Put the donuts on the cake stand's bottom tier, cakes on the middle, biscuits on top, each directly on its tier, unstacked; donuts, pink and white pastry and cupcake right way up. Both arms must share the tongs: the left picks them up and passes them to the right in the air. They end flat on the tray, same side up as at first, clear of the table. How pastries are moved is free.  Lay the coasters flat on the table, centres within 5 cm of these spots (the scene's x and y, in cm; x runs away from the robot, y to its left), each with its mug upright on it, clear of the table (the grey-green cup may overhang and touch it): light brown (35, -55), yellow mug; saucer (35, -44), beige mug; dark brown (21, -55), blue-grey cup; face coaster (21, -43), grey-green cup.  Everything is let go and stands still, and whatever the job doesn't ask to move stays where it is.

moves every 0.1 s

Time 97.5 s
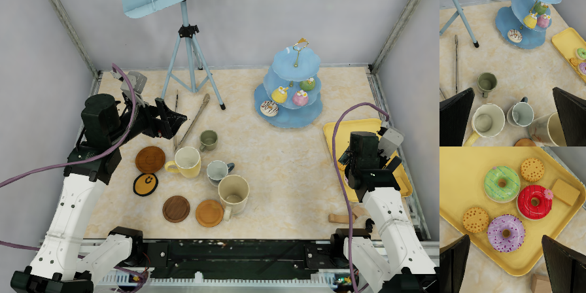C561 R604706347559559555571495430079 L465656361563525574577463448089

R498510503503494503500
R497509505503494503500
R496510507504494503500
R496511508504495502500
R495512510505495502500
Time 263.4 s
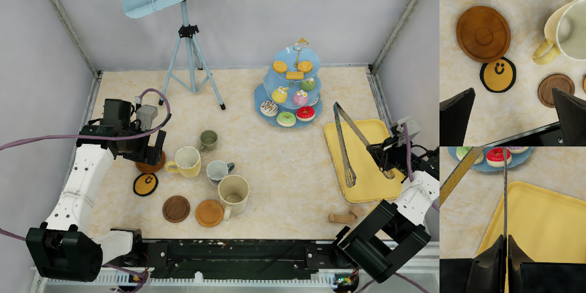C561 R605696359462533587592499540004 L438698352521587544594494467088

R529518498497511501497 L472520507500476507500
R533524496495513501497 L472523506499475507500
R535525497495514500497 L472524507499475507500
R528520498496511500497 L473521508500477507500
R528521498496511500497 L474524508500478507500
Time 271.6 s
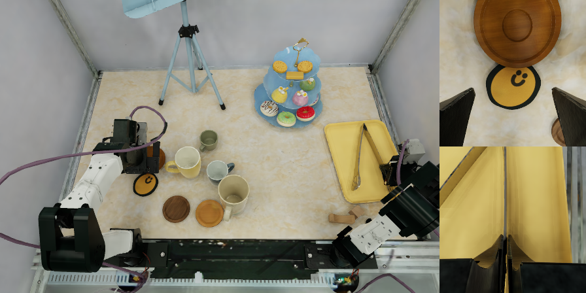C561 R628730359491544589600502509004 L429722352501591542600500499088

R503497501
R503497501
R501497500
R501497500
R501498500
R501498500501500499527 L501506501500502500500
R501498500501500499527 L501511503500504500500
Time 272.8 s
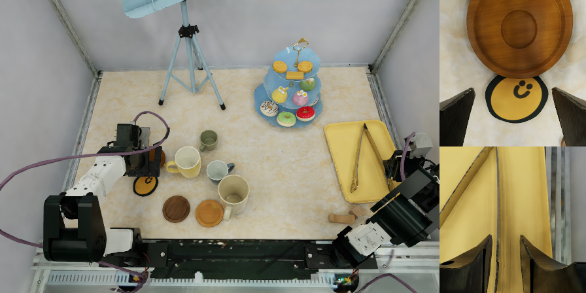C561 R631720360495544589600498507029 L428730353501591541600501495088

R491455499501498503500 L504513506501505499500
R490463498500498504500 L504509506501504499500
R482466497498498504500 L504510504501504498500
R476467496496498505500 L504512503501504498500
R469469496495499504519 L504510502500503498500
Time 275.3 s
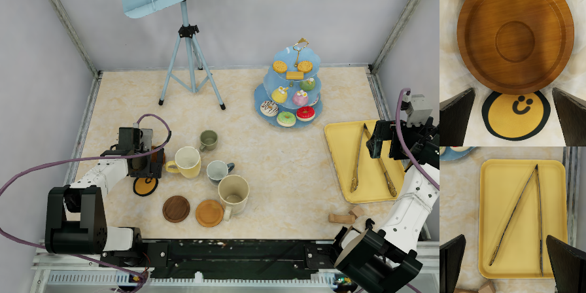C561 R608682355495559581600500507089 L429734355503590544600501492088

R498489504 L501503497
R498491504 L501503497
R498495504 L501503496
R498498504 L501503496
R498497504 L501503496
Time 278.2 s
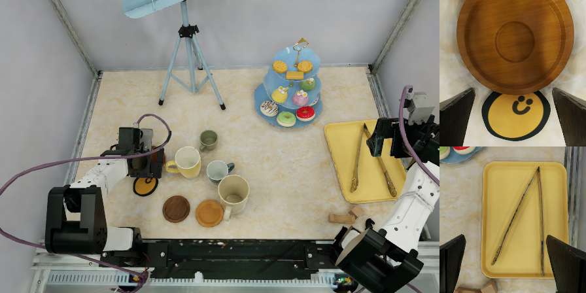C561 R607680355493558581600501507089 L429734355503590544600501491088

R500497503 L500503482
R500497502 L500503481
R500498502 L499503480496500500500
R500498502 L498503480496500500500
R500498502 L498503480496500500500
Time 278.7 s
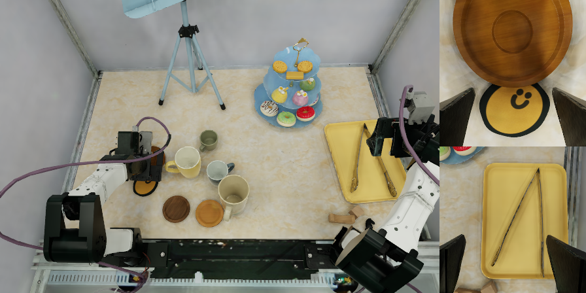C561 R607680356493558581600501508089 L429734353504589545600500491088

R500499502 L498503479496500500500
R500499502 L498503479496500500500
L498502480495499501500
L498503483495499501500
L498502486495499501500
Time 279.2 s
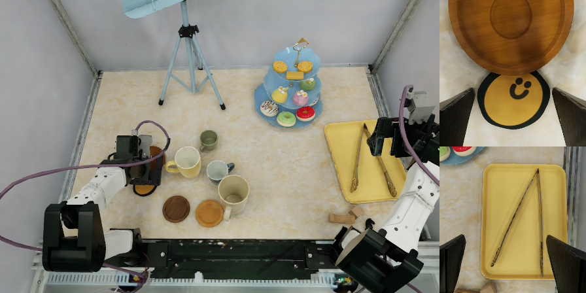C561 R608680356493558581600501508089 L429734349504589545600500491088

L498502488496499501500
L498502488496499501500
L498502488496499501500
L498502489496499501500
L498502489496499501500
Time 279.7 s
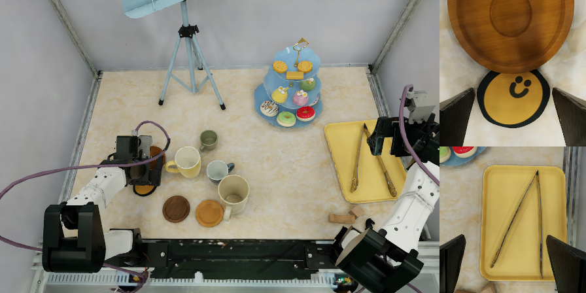C561 R607679356493557582600500508089 L429734349504589545600500491088

L498502490496499501500
L498502491497499501500
L498502492497499501500
L498502492497499501500
L498502492497499501500
L498502492497499501500
L498502492497499501500
L498502492497499501500
L498502492497499501500
L498502493
L499502494498500500460
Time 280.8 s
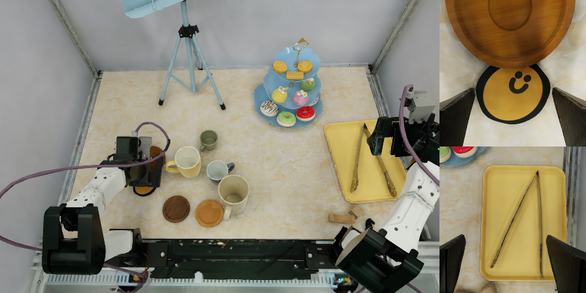C561 R607679356493557582600500508089 L429734347504590543600500491086

L499502496498500500460
L499502497499500500460
L499502497499500500460
L499502497499500500460
L499502498
L498502498
L498502498
L498502498
L498502498
L498502498
L498502498
L498502498
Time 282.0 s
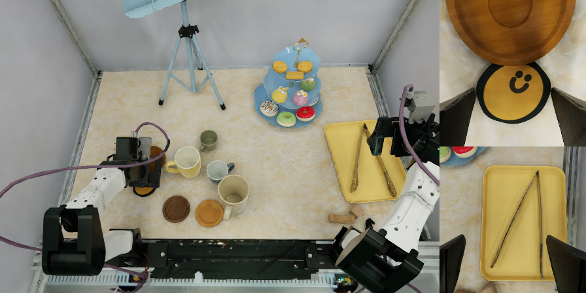C561 R607679356493557582600500508089 L429734347504590543600500491085

L499502498
L499502498
L500502498
L500502498
L498499493
L496497488
L495495483
L495493482
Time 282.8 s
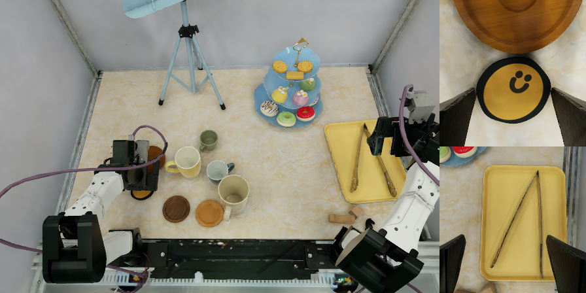C561 R607679356493557582600500508089 L427734343504591542600500492085

L496488486
L497483491
L500472498
L502463505504502499490
L508446512507502499490
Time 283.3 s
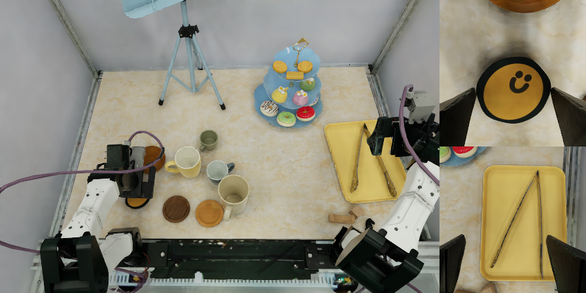C561 R607679356493557582600500508089 L425730336502593537600501492085

L514433517510502499490
L523428517514503498490
L530428514515503498490
L533432511515502497490
L534434511516500497490
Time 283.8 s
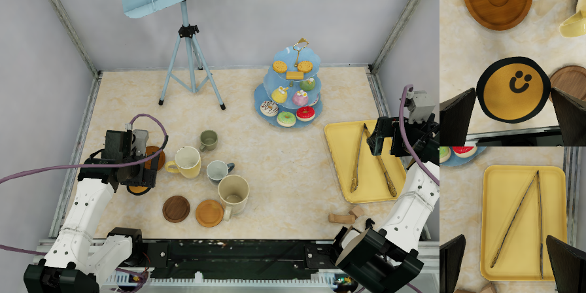C561 R607679356493557582600500508089 L432709339506588547599501485085

L537435513517500496490
L539435514518500496490
L546435516518501495490
L551435519519501494490
L551443520517501493490
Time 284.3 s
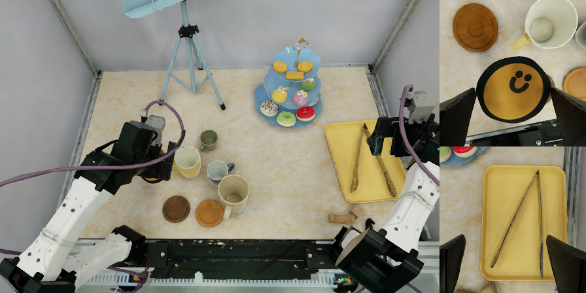C561 R607679356493557582600501508089 L448689341513579560597502475085

L548453520514500493490
L544458519513500493490
L534463516512499493490
L537464516512501492490
L541464516512502491490
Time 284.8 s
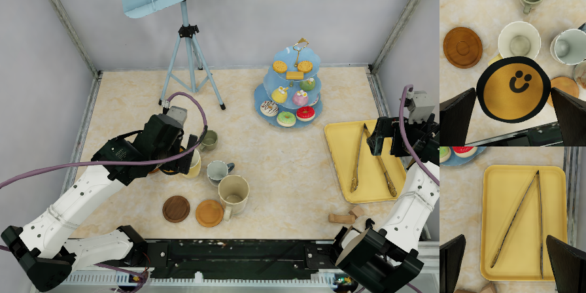C561 R607679356493557582600501508089 L463682344517576563595505469085

L551460518513504490490
L545463517512503490490
L547466517512503489490
L549467517513503488490
L558467517513506488490
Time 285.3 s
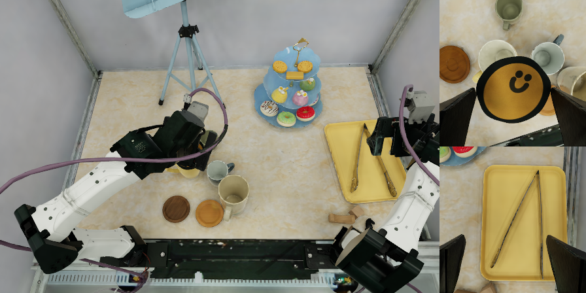C561 R607679356493557582600501508089 L476679346522574564592506461085

L551468516512504488490
L551470516512504487490
L553471516512505486490
L561472515513507486490
L554472514512506486490
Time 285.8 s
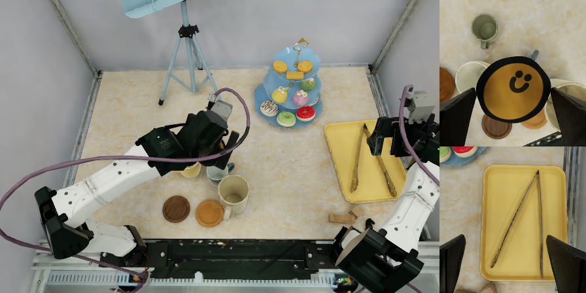C561 R607679356493557582600501508089 L490680348529571564589506454085

L555475513512506486490
L556475513512506486490
L563477513512507486490
L566482511511508487490
L566484510510509487490
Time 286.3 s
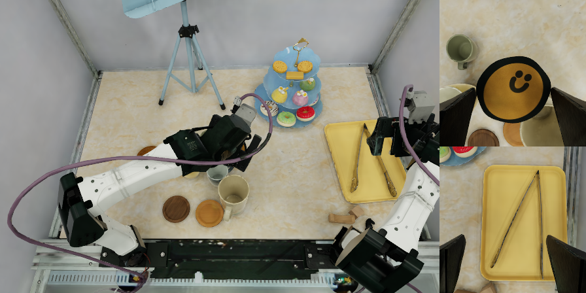C561 R607679356493557582600501508089 L503684350535569564585506448085

L560482509509508486490
L560484506507507487490
L561487503505508487490
L556486500504507488490
L553493496501507490490
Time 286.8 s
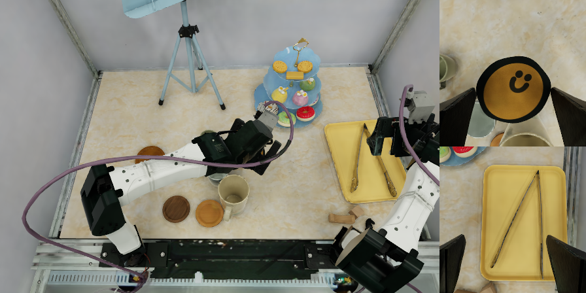C561 R607679356493557582600501508089 L518693351538570560581507441085

L550498493499507492490
L545493494499505491490
L541502490496505494490
L537507486493503496490
L532501488494502495490
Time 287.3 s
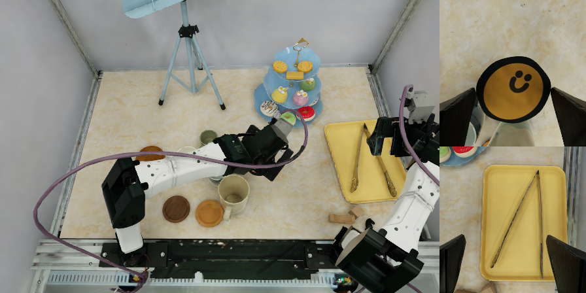C561 R607679356493557582600501508089 L526702349537576553577506437085

L529508484492502497490
L526513481491502499490
L528516481490501500490
L528521480490501500490
L526522481490501500490
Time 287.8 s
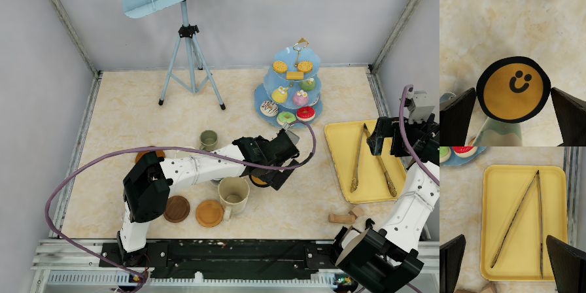C561 R607679356493557582600501508089 L528715344529586542576506435085

L524520483492500499490
L525515488495500496490
L525513491497500494490
L524508493499500492490
L524506495500500491490
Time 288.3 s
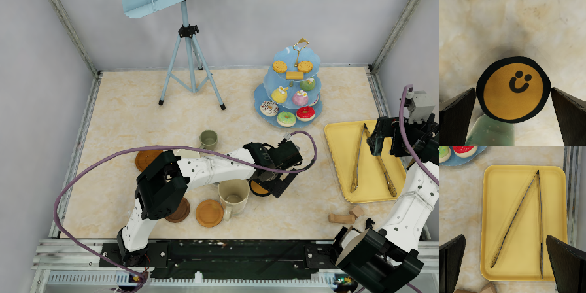C561 R607679356493557582600501508089 L529725341523591535576506435085

L523506496501500491490
L524506496502500491490
L524507497501500492490
L524507497500500492490
L524503497500500492490
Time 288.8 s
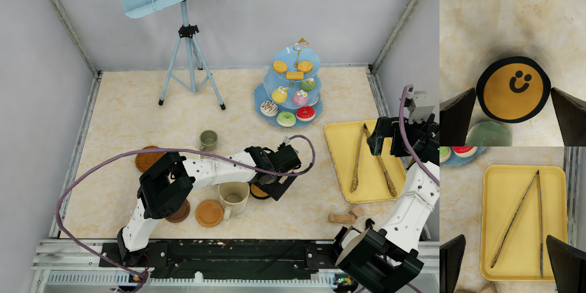C561 R607679356493557582600501508089 L529730340523591534576505435085

L523502497500500493490
L522501498500499493490
L522502498500499493490
L522502499500499493490
L523500499500499492490
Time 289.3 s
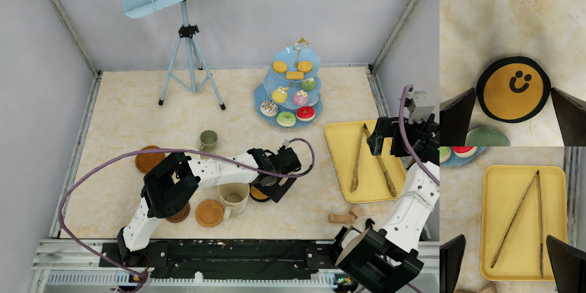C561 R607679356493557582600501508089 L529734340521592532576505435085

L523500500501499492490
L523500500501499492490
L523499500501499492490
L523499500501499492490
L523499500501499492490
L523499500501499492490
L523499500501499492490
L523499500501499492490
L523499500501499492490
L523499500501499492490
L522499500501499493490
L522499500501500493490
L522499500501500493490
L522499500501500492490
L522499501501500493490
L522499501501500493490
L522499501501500493490
L522499501501500493490
L522499501501500493490
L522499501501500493490
L522499501502500492490
L522499501502500492490
L522499501502500492514
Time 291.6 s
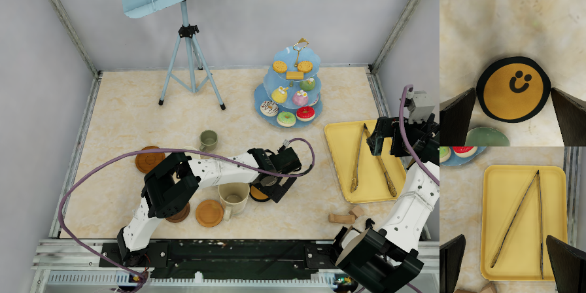C561 R607679356493557582600501508089 L529734340520593532576505436085

L522499501501500492506
L522499501501500492506
L519499500501500493500
L516499500501500495500
L516498500501500495500
L520495504501500495500
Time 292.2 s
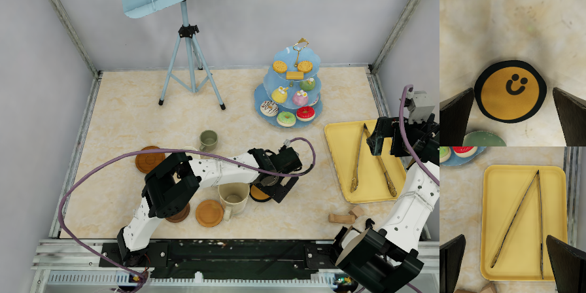C561 R607679356493557582600501508089 L530734340523592532576503435089

L523492508501500495500
L524481510501500495500
L523471509501500495500
L517458506501500495500
L512448505502500495500
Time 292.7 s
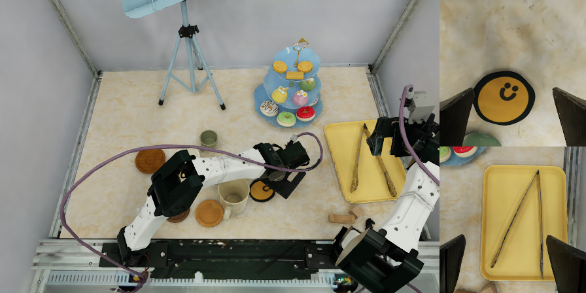C561 R607679356493557582600501508089 L536729342524592531576502435089

R500489500 L500446505502499496500
R500478500 L489444505502499497500
R493467500499498499500 L480440507502498496500
R487458501499496498500 L476432510503498494500
R473462500498493498500 L478431512504498492500
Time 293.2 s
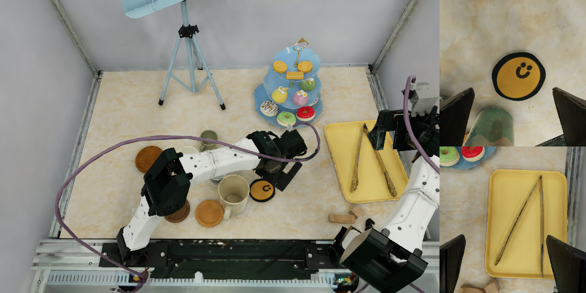C561 R604671357490558581599501512089 L529718344521593531578503438089

R464472497495492498500 L480436510505499492500
R459479495493492499500 L481445508504500493500
R473486495494496499500 L488459504504501494500
R475486495495497498500 L486460504504501494500
R474487496495496498500 L483459505504501494500
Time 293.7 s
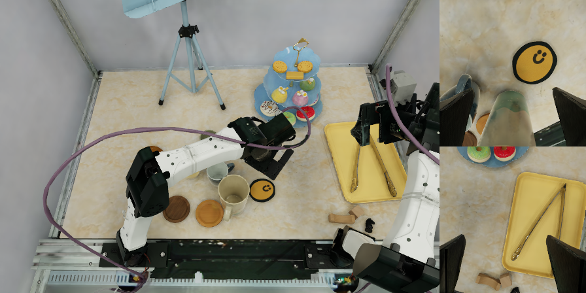C561 R589666356479563575597501526089 L522706347523591533579502439089

R464484498495493497500 L478456506504500495500
R475485499497496498500 L482461505503500495500
R477486498497497497500 L481461505503500495500
R475488498496497497500 L481461504503501495500
R467486499496495497500 L478458505504501494500
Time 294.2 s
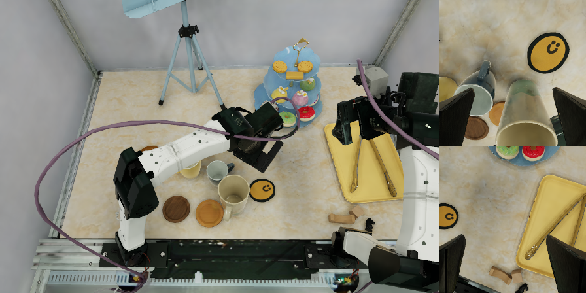C561 R575663356470568567592502540089 L514699349522592534581502441089

R462485498496493496500 L475452507505500494500
R464486497496495496500 L472450507506500493500
R465487497496495496500 L472451506505500494500
R465490496496494495500 L469452506505500494500
R465492495496494495500 L467452506505500494500
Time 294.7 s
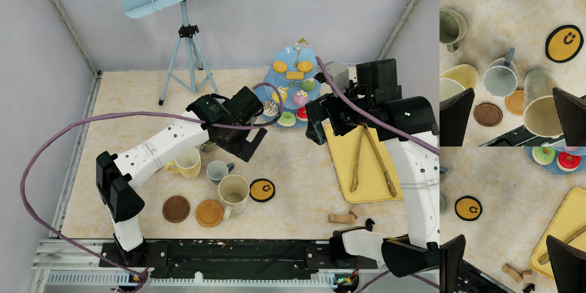C561 R556660354462574555583502555089 L502688352522591536583502444089

R464493493496493495500 L465451505506500493500
R477493496498497496500 L475457503506501493500
R477495494499498496500 L474458502506501493500
R475497492500498496500 L471460502506501494500
R466498489500495497500 L464461503506500494500
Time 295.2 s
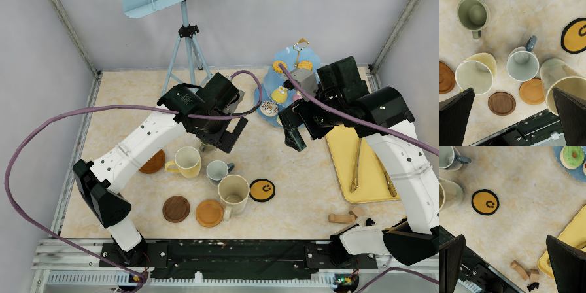C561 R542662349459579545575502566089 L489680354522590538584501446089

R474496494500498498500 L470463502507501494500
R475496495501500498500 L468466500507501494500
R473495494503501499500 L467472497507502494500
R465495490503499500500 L460477497506501495500
R473494495504501501500 L467482497505501496500
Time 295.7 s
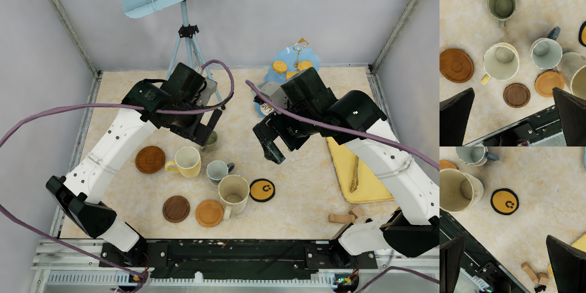C561 R528664342457583537568502573089 L474673356523588542587501450089

R472494499504503501500 L468484496506501495500
R468493499506504502500 L469488496507501495500
R460493496506503503500 L461491496507500495500
R467491499506503504500 L471486501509500495500
R467492502506504504500 L473486503511500494500
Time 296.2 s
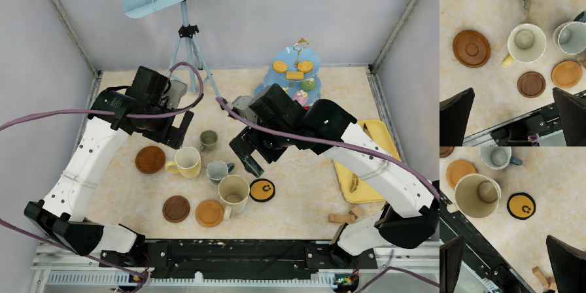C561 R516667336458584534565501576089 L458673353521587544589501455089

R465492502507504505500 L474490504511500494500
R457494498507503505500 L467495504511498494500
R464493501506503505500 L474490505512498494500
R464496504506504505500 L479489506513499494500
R463497505505504505500 L481490507514499495500
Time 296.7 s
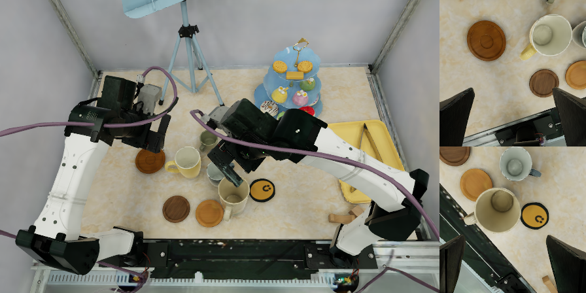C561 R504671332458584533563500578089 L444675352520585549593499463089

R457500502505502504500 L476494507514497495500
R463498504505502505500 L480493508513498496500
R463501505505502504500 L482489508514498496500
R463502506504502504500 L482487509514499496500
R457505504504501504500 L475489508514497496500
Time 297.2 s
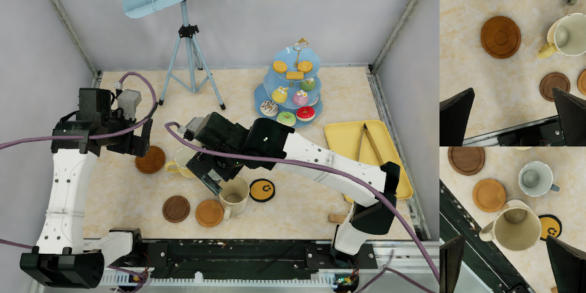C561 R491677329458585531560500580089 L433678351517581556596498472089

R463504505504502504500 L481488507513498497500
R465506506504501503500 L481486506514498498500
R464506507504501504500 L479485506515498499500
R459507508503501504500 L472485505515496499500
R456513507503500503500 L467484504516494499500
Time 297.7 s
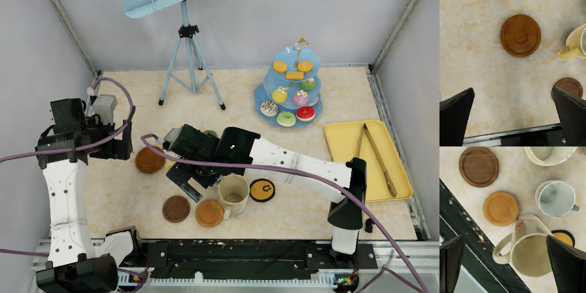C561 R479686327460587528557500582089 L420679349511577563599497485089

R456516507502499502500 L468483504516495500500
R459515506502499502500 L470482504516496500500
R459515506501499502500 L472480504516497501500
R459515504501498502500 L473480505515497502500
R465511504501498503500 L480481506514499503500
